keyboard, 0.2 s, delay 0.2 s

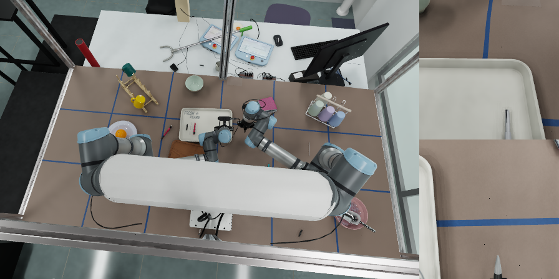R 256 1563 661, 0 100 -1, 99 0 -10, 10. L 107 1594 684, 4 83 56, 100 -3 -2, 20. Camera 1650, 0 94 35, 100 -1 0

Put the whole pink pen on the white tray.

R> a4 f1 x9 L> a11 r2 s2 k1 q3 l1 x1
